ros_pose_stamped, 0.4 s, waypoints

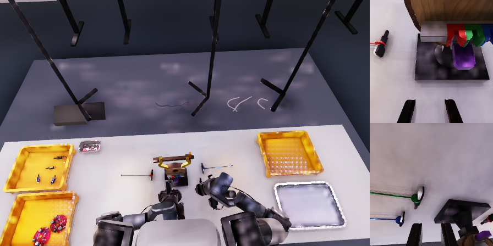R 304 -136 95, 32 25 -91, -36 92 13, 19. L 301 52 69, 70 3 -72, 3 -100 -2, 29. Camera -98 -22 1317, 57 -2 -82, -5 -100 -1
right_pose: {position: {x: 0.3042, y: -0.1358, z: 0.0954}, orientation: {x: -0.170, y: 0.963, z: 0.098, w: 0.184}}
right_gripper: {position: 0.0188}
left_pose: {position: {x: 0.3009, y: 0.0520, z: 0.0692}, orientation: {x: -0.927, y: -0.010, z: -0.376, w: 0.013}}
left_gripper: {position: 0.0290}

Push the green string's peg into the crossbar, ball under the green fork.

right_pose: {position: {x: 0.2975, y: -0.1340, z: 0.0870}, orientation: {x: -0.030, y: 0.991, z: 0.026, w: 0.130}}
right_gripper: {position: 0.0195}
left_pose: {position: {x: 0.3012, y: 0.0518, z: 0.0692}, orientation: {x: -0.927, y: -0.010, z: -0.375, w: 0.014}}
